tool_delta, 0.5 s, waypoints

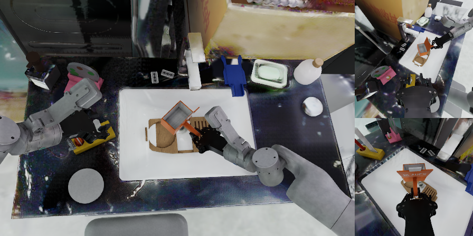R 161 822 259, -55 66 51, 67 -1 74, 14. L -102 675 236, 56 70 44, 60 1 -80, 33. Camera 1012, 12 93 35, 99 -13 0

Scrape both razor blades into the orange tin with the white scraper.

R510481529486500514486 L430487518515498483501
